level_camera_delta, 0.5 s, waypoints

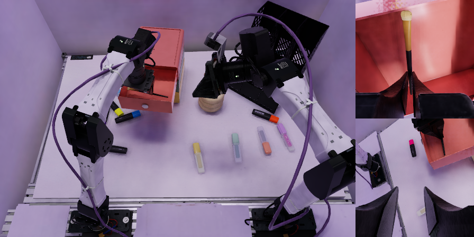R 40 612 479, -91 37 17, 32 40 86, 39. L -122 742 574, -9 97 24, 28 -21 94, 6. Camera 942, -2 85 53, 100 3 0

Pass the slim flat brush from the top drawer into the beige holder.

R502501502500500500501 L571400451541546474494
